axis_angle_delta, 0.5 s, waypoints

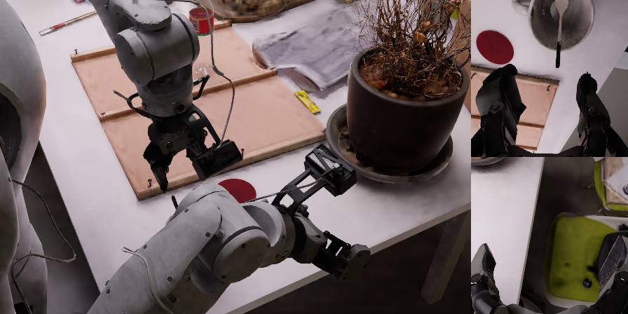R 456 -241 186, 81 12 -57, 15 -99 1, 120. L 308 -5 173, 6 -5 -100, -98 -18 -5, 61. Camera 79 -659 842, 33 66 -67, 89 -45 0

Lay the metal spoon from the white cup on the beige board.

left position: -0.1 -2.4 -0.6; rotation: 0.54 0.53 -0.65 4.7; gripper: 6.0
